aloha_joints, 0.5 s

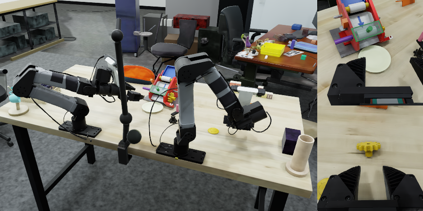R joints -66 85 32 -8 -54 -57, 254 -442 53, 85 8 -52, 9 -100 1, 45. L joints -46 35 10 7 -7 -2, 227 50 134, 75 -59 -31, -62 -79 1, 92. Camera -879 -484 740, 81 31 -49, 36 -93 0
[-0.809, 0.606, 0.169, 0.129, -0.125, -0.039, 0.99, -1.153, 1.487, 0.558, -0.145, -0.945, -0.990, 0.48]

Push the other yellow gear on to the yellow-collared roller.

[-0.809, 0.606, 0.169, 0.129, -0.125, -0.039, 1.00, -1.110, 1.527, 0.534, -0.061, -0.925, -0.959, 0.48]
